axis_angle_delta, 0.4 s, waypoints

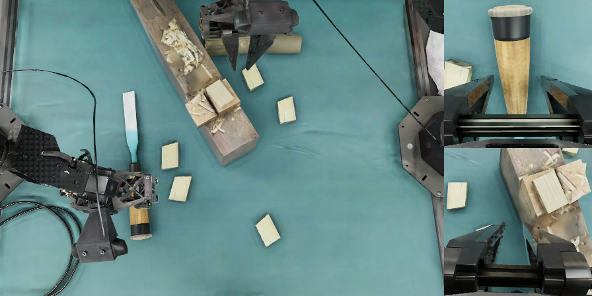R 136 -47 142, -58 7 -81, -11 98 16, 20. L -95 163 27, -10 -22 -97, -7 97 -21, 53. Camera -148 1 797, 19 -1 -98, -2 -100 1

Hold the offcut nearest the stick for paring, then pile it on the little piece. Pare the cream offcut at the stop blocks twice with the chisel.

right position: -0.4 -0.3 -1.8; rotation: -0.49 -0.21 -0.84 21.8; gripper: 2.1
left position: 0.0 -0.2 0.7; rotation: 0.00 1.00 0.01 10.7; gripper: 5.4
